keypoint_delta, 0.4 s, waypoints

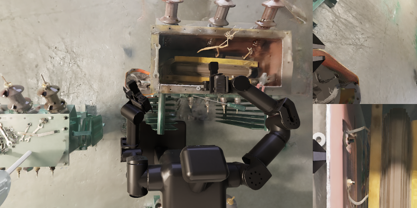R 387 999 116, -1 100 0, 100 1 0, 0. L -98 1054 120, -54 68 50, 79 20 58, 12. Camera 1209, 9 100 1, 100 -9 0

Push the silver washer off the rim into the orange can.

R495499500500500498500500498 L500500500490498493509503507
